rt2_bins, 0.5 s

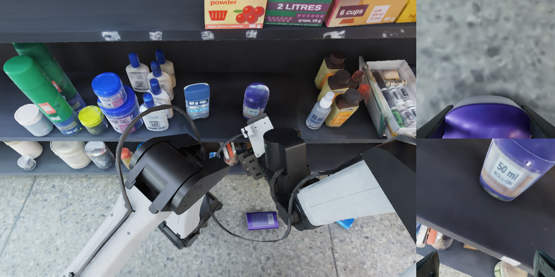R 378 -124 23, 84 8 -54, 31 -89 35, 75. L 282 65 -235, 48 8 -87, 21 -98 3, 51. Camera 54 4 554, 53 0 -85, 0 -100 0

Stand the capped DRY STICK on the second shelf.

0 106 122 102 96 175 167 61 131 126 169 113 134 108 230
